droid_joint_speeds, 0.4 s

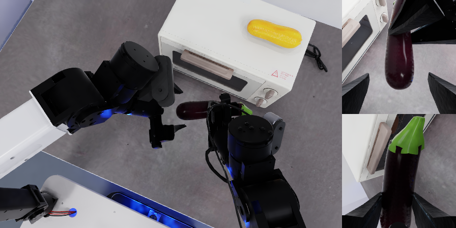R joints 35 91 83 -30 -1 90, 385 -28 240, 59 47 -66, -55 -36 -75, 37. L joints -28 97 97 -52 21 26, 357 41 254, 32 -59 -74, -88 -48 0, 74. Camera 231 1 759, 21 10 -97, 40 -92 -1

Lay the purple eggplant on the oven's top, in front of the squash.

[-0.12, 0.13, 0.19, -0.03, 0.05, 0.14, 0.81, 0.20, -0.25, -0.12, -0.21, 0.13, 0.18, 0.21]
